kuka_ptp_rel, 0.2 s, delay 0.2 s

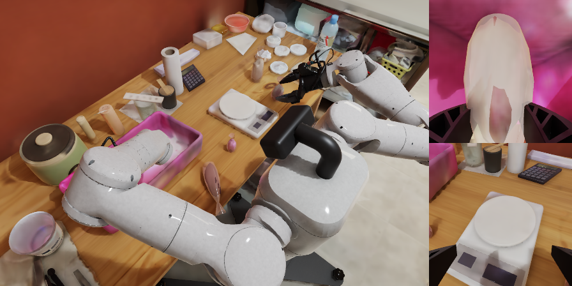R joints 11 55 -6 -128 55 31 48, 263 -412 185, 75 31 -58, 40 -92 2, 89. L joints 153 70 -126 -99 18 38 -65, 554 247 103, 62 52 -58, -64 76 0, 41. Camera -28 321 868, 39 -45 -81, -76 -65 0

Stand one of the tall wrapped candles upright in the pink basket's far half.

R: GRIP(89.3)
L: PTP_REL {A1 0.25, A2 0.06, A3 0.02, A4 0.12, A5 0.11, A6 0.20, A7 0.02}
L: GRIP(33.9)
